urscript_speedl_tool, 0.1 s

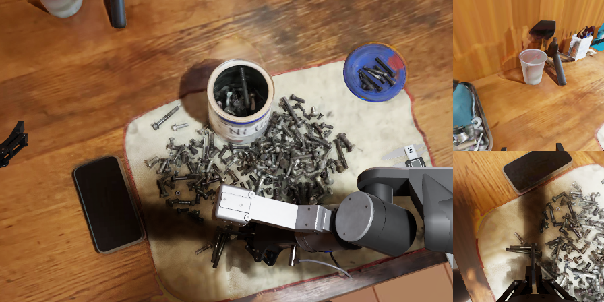R 28 994 172, -54 83 9, 21 3 98, 4. L -334 929 313, 11 58 81, 99 -1 -13, 70. Camera 1056, 0 96 29, 100 0 0

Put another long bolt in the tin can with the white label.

speedl(in_tool([0.094, 0.101, -0.129, 0.27, -0.44, -0.47]), a=5) # right
rq_move(255) # right
speedl(in_tool([0.000, 0.000, 0.000, 0.00, 0.00, 0.00]), a=5) # left
rq_move(0) # left
